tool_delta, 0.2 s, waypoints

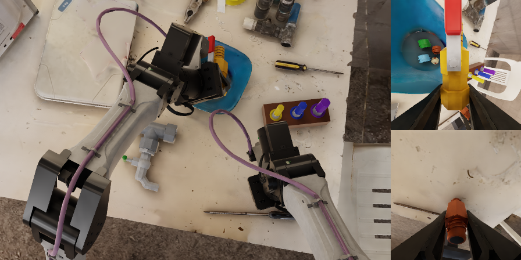R 159 939 97, 1 100 0, 96 -1 28, 33. L 45 878 306, 58 79 19, 80 -60 6, 40. Camera 990, 0 97 24, 100 0 0

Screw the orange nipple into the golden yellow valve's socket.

R495499460501500501467 L501499501500500499460
